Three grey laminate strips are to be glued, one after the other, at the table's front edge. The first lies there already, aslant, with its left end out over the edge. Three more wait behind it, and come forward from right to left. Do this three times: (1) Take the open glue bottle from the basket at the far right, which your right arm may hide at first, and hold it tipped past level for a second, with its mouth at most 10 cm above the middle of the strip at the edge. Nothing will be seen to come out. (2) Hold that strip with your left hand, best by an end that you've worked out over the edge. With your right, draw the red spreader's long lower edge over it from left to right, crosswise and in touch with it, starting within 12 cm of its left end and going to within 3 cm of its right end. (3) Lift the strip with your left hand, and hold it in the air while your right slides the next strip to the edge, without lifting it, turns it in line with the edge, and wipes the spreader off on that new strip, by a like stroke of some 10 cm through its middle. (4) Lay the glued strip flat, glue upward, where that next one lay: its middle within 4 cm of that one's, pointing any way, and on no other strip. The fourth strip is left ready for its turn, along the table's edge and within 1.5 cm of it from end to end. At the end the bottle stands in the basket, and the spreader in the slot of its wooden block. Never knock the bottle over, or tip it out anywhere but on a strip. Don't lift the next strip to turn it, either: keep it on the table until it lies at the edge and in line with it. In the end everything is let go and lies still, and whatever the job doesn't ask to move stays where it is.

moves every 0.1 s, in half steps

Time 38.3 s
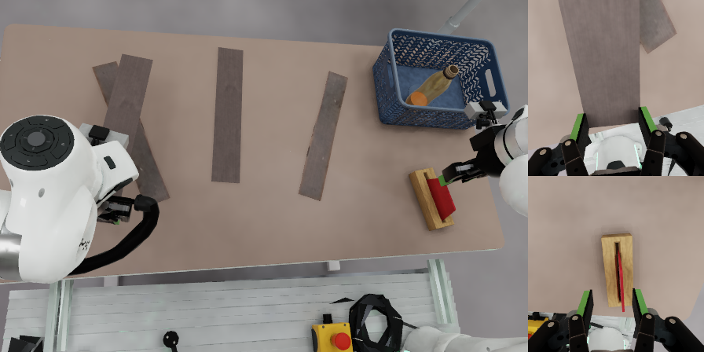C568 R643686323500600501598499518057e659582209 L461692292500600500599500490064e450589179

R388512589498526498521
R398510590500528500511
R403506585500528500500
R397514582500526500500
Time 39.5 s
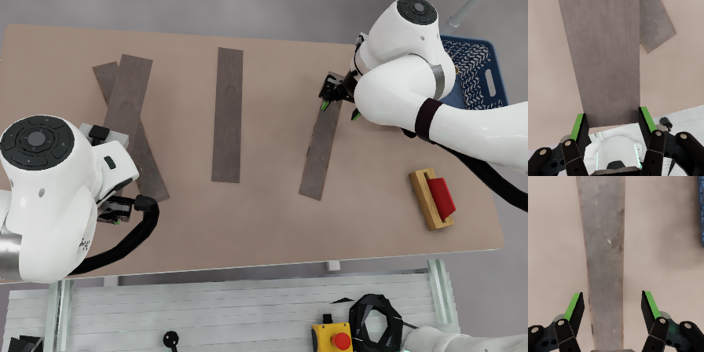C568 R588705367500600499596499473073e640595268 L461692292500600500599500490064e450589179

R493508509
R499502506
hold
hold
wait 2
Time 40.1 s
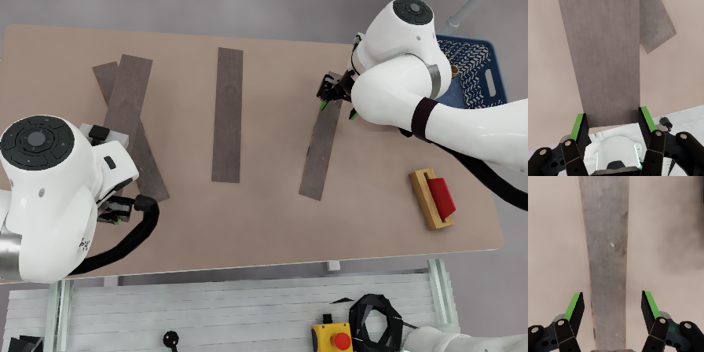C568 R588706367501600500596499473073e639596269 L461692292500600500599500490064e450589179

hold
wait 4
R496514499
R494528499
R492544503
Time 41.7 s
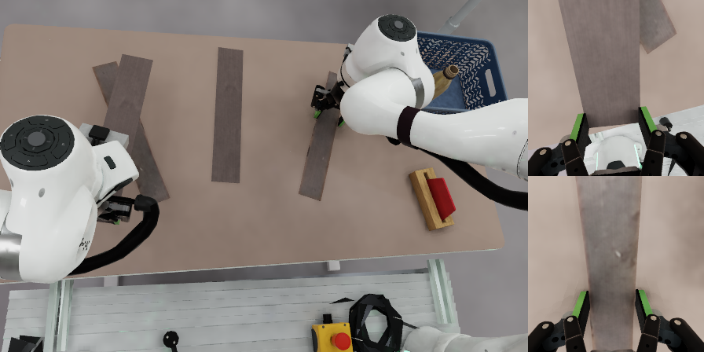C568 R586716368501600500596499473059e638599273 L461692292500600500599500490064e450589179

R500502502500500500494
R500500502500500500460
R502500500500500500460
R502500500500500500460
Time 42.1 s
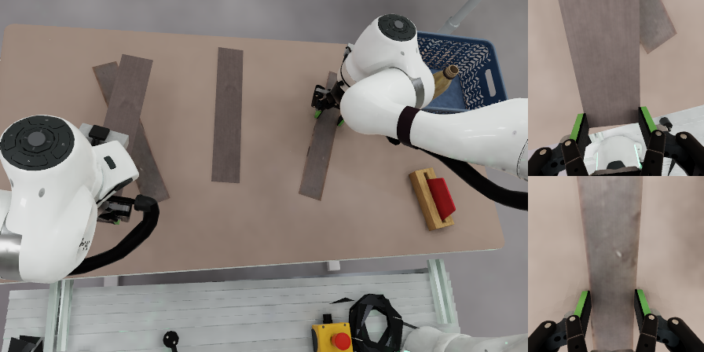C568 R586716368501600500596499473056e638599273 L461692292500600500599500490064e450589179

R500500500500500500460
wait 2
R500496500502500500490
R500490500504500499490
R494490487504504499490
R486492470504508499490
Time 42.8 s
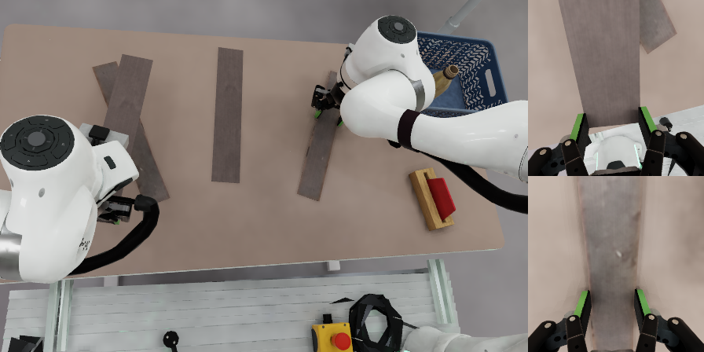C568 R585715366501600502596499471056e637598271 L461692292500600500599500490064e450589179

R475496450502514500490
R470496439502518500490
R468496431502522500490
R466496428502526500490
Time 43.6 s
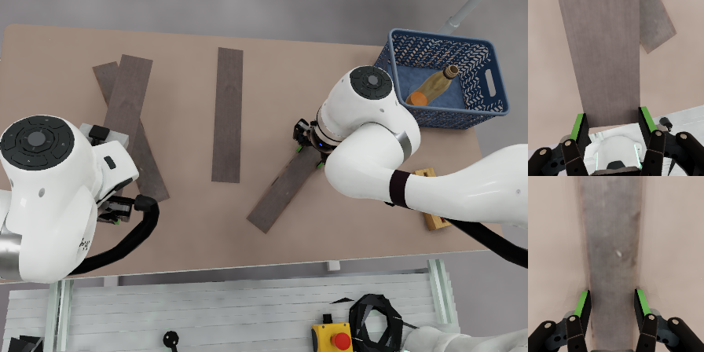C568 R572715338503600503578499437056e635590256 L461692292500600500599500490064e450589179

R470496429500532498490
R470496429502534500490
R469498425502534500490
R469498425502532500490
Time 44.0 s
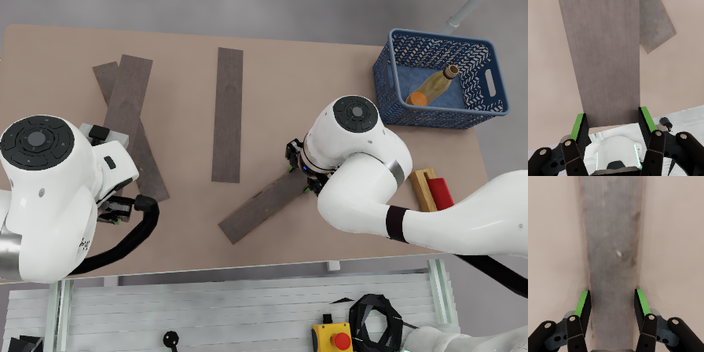C568 R565715323504600503560500420056e635588250 L461692292500600500599500490064e450589179

R470498427500532498490
R468496431500532498490
R466496428500530498490
R466496428500530500490
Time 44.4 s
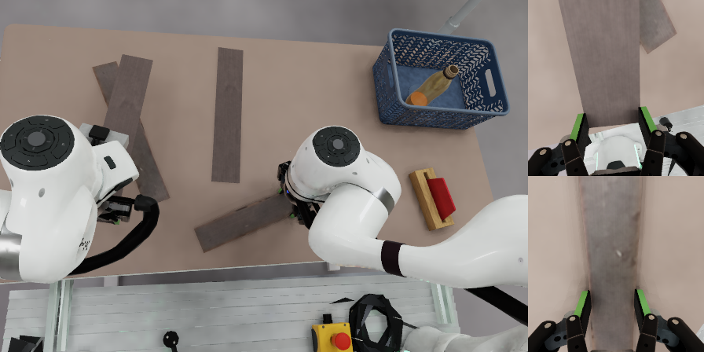C568 R558715308506600502539499408056e634586245 L461692292500600500599500490064e450589179

R468498427500530500490
R468498429500528500490
R466496430500524498490
R467496435500520498490
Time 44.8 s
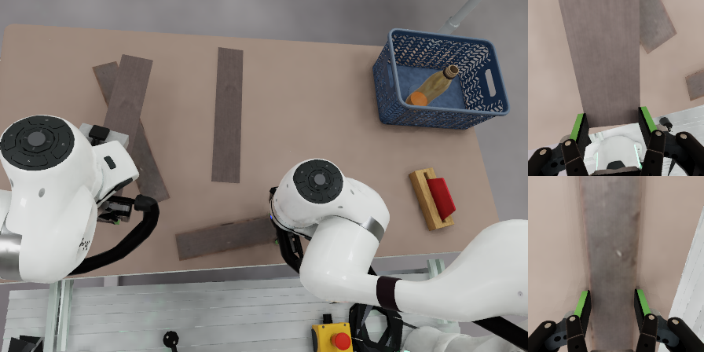C568 R550715293507600501521499402056e633586242 L461692292500600500599500490064e450589179

R472496445500516498490
R475498452500514498490
R481498461500512498490
R481498467500508498490
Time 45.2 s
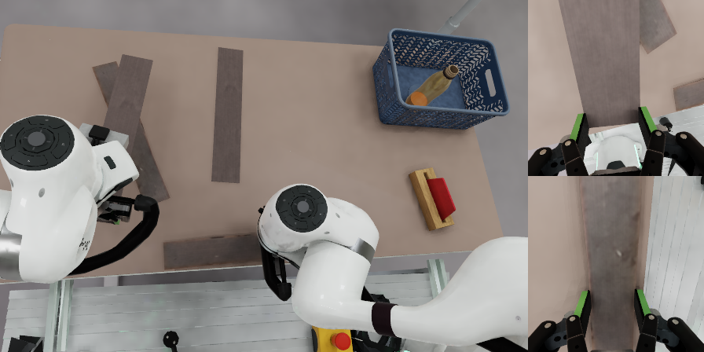C568 R545715283508600500511500401056e632586240 L461692292500600500599500490064e450589179

R485500478500506498490
R488502484
R495502491500502500517
R499502496500502500517
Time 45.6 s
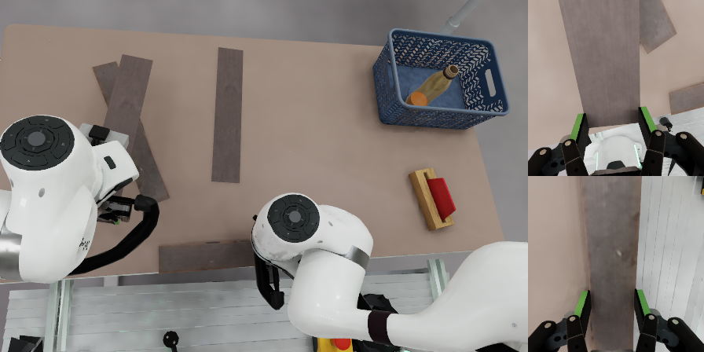C568 R544715280508600500508499400059e631586240 L461692292500600500599500490064e450589179

R500500500500500500517
R500500500500500500511
hold
hold
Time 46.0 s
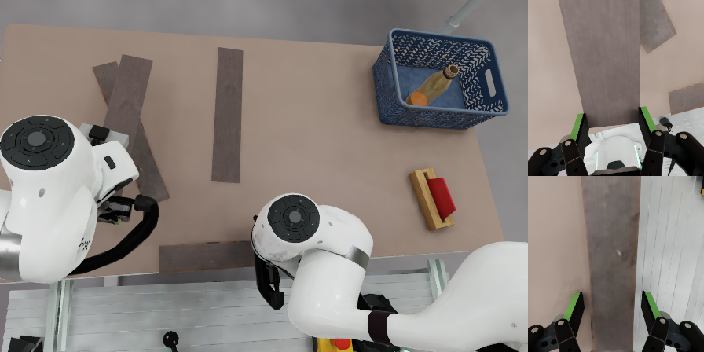C568 R544715280508600500508499400073e632586239 L461692292500600500599500490064e450589179

hold
R500480500
R500460500
R529434508500488500460
R555426514498476500460
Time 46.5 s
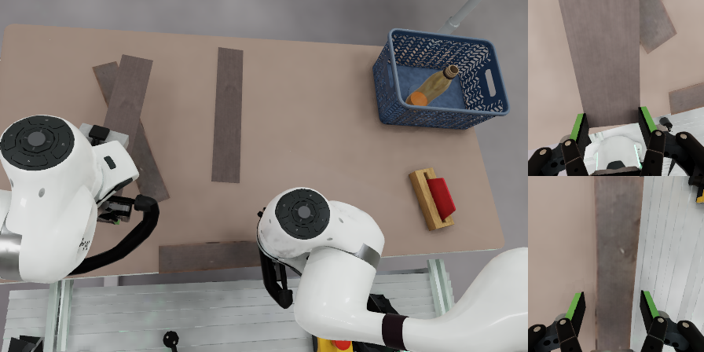C568 R547706282508600501515500401065e637584235 L461692292500600500599500490064e450589179

R595444528496462501460
R614466533496450501470
R626478539495446503481
R620474538497446504491
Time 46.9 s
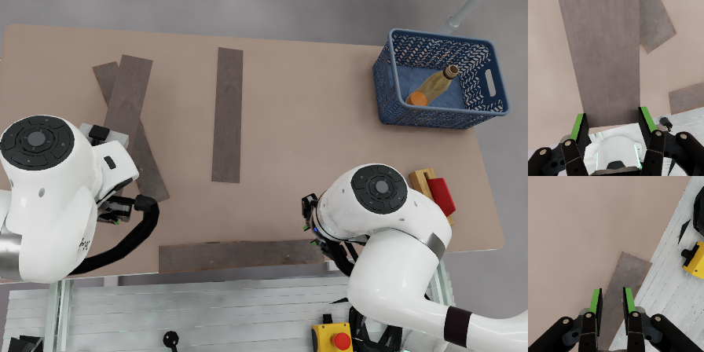C568 R570698290507600502550498413029e652581224 L461692292500600500599500490064e450589179

R618470537497446504500
R622472536496446501500
R622472538496446501500
R622472538498446502500
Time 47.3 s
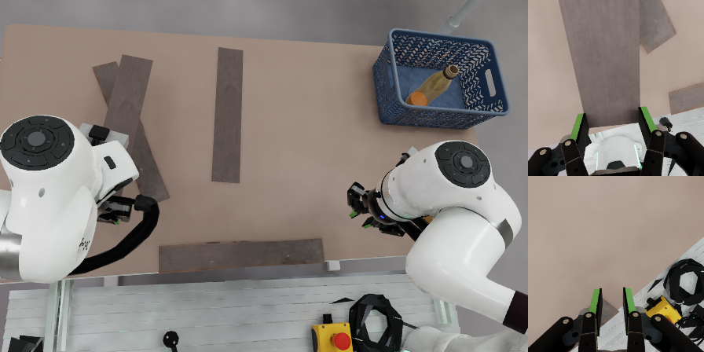C568 R595692299505600502580497441029e665581214 L461692292500600500599500490064e450589179

R620474538497446504500
R622474538496446501500
R622472540496446501500
R620472540498446502500
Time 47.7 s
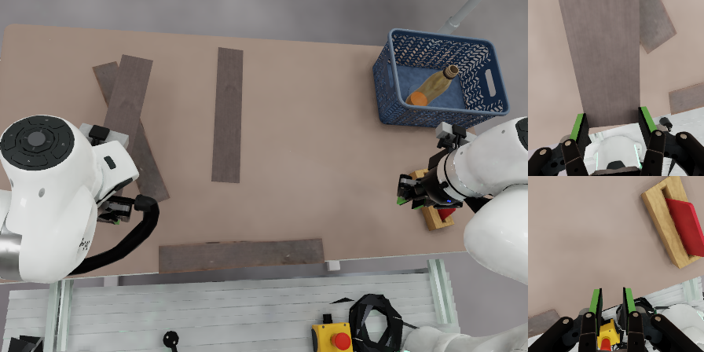C568 R621686308503600502597498478029e675584207 L461692292500600500599500490064e450589179

R618486535497446504500
R616500535496446501500
R597516530496454501500
R581522528498462502500
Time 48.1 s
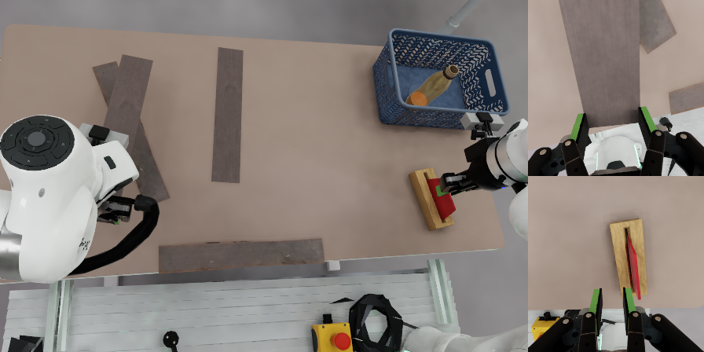C568 R643687315501600501599499515029e680586205 L461692292500600500599500490064e450589179

R554520520498472502500
R538518514500482502500
R513508506500492500500
R502504502
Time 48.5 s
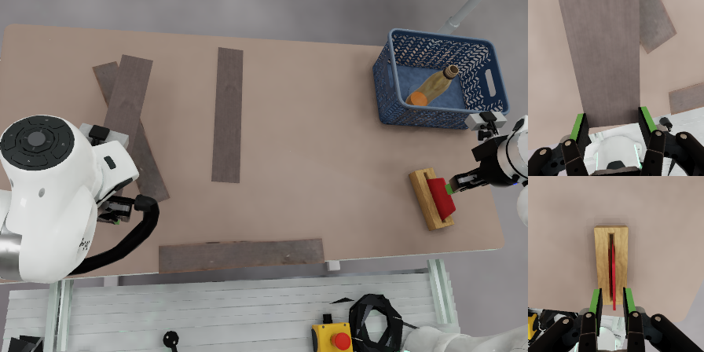C568 R650689317500600501597500525029e681586207 L461692292500600500599500490064e450589179

hold
hold
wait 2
R501516496
R501532492
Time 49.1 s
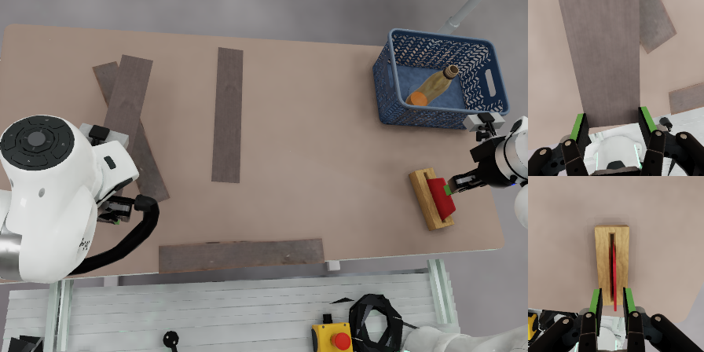C568 R650691316501600500597499525029e680586207 L461692292500600500599500490064e450589179

R503548492
R503548496
R502540500500500500470
R502532502500500500470
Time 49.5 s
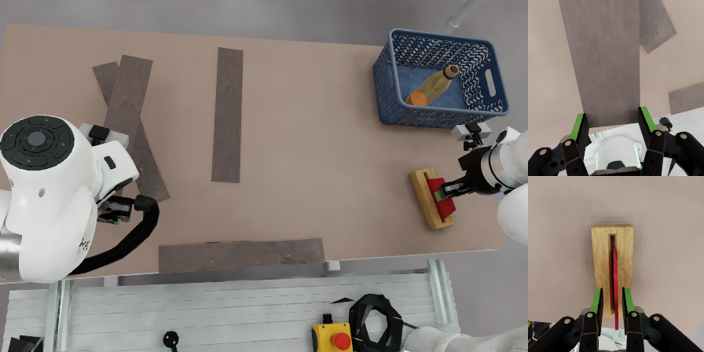C568 R650700316501600500597499525022e679584210 L461692292500600500599500490064e450589179

R502516502500500502473
R500506500500498502483
R500498498500498502494
hold
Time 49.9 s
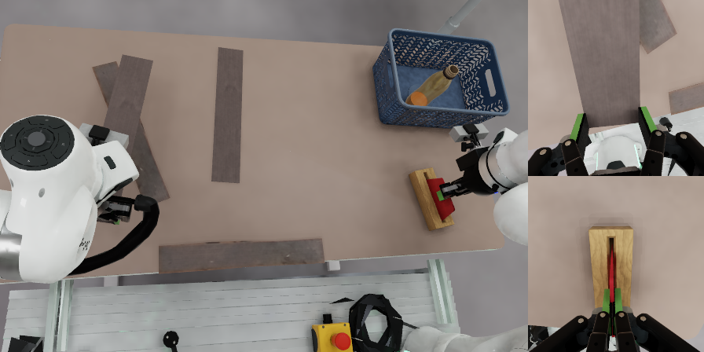C568 R650702316500600500597500526004e678584212 L461692292500600500599500490064e450589179

hold
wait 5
R498482500
R498462500
R490430497
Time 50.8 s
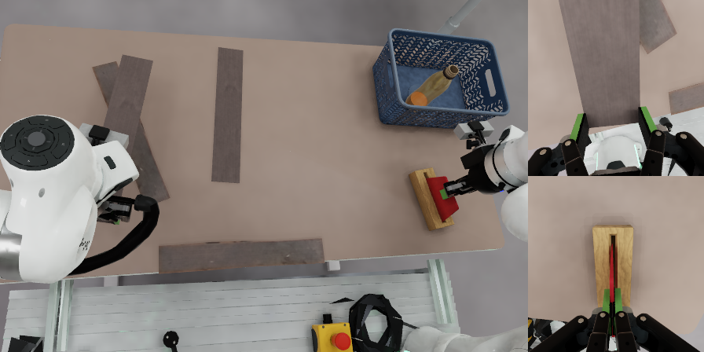C568 R650696316499600500597501526004e680585209 L461692292500600500599500490064e450589179

R483412493
R434442478500504500496
R392482464498508502496
R367512456498508502496
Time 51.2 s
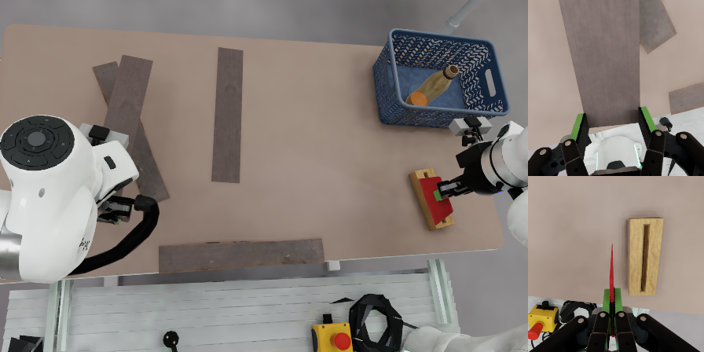C568 R633687310498600499597502523004e681586205 L461692292500600500599500490064e450589179

R372506465501508504496
R376502466501506504496
R374508461499506504496
R372510463499508504496
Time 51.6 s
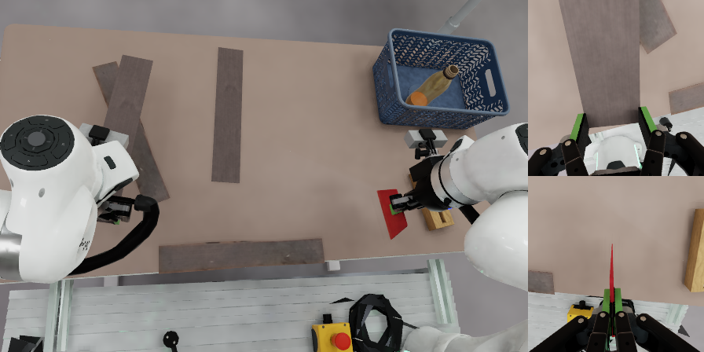C568 R607687301494600499598506519004e677584209 L461692292500600500599500490064e450589179

R372506465499508504496
R372506463499506504496
R372506463499506504496
R372508465499508504496
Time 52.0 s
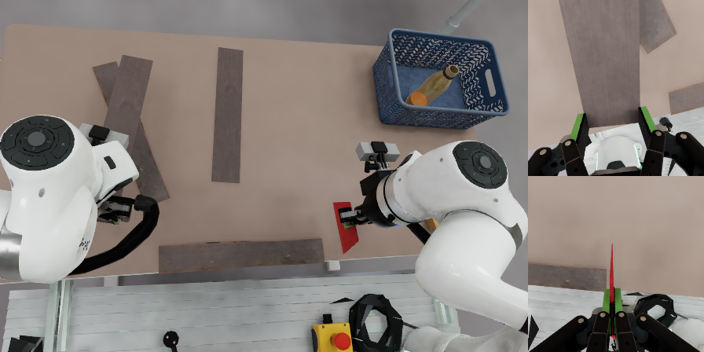C568 R580688293491600499599509514004e667582217 L461692292500600500599500490064e450589179

R372506463499508504496
R370506463499506504496
R370506463499506504496
R369514467499506504496
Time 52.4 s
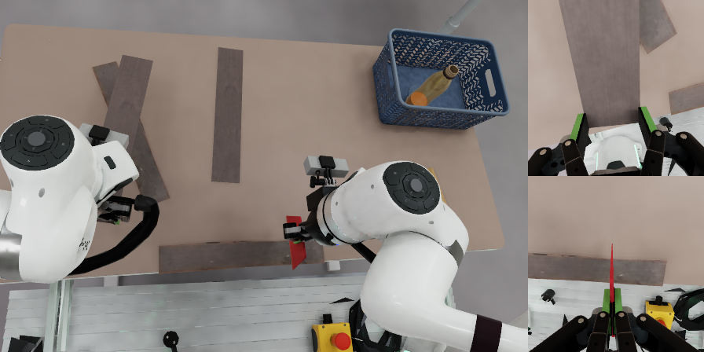C568 R553689284488599499599512510004e654581224 L461692292500600500599500490064e450589179

R371518469499506504496
R382532479
R391540486
R416544496
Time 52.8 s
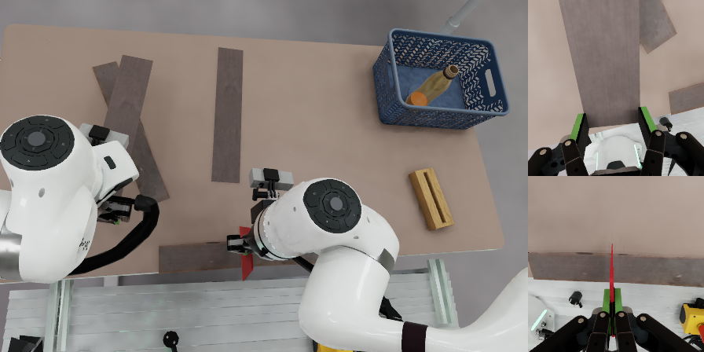C568 R529696279486599499599514508004e638583233 L461692292500600500599500490064e450589179

R432538498
R462526500
R478522501
R492522503
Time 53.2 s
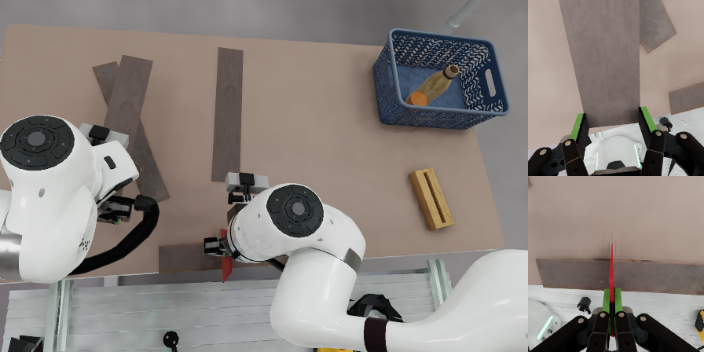C568 R522701279487599499599513508004e630586238 L461692292500600500599500490064e450589179

R496520501
R498512502
R498506502
R512506502
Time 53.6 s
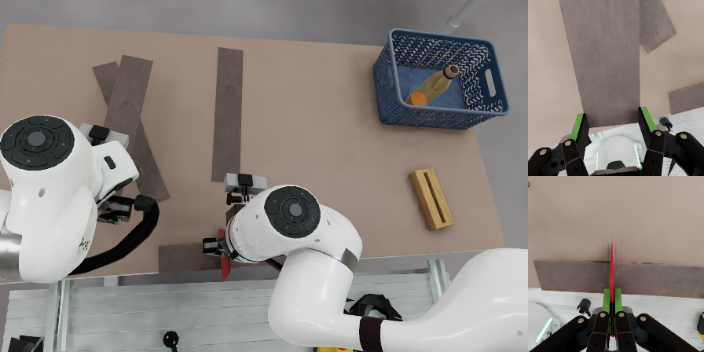C568 R522703279486599499599514508004e630586238 L461692292500600500599500490064e450589179

R524506501
R542506504
R546506503
R546506503
